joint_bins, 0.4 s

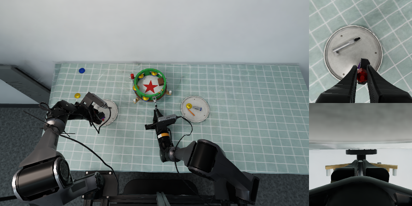R joints 67 134 -55 57 -68 -13, 330 46 34, 94 25 -25, -25 97 1, 8. L joints 18 87 -46 -31 44 75, 298 322 95, 31 -23 -92, -58 -81 0, 14. Camera 36 50 851, 39 1 -92, 2 -100 0

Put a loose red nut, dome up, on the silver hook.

128 128 128 128 128 128 0 114 110 112 148 148 77 0
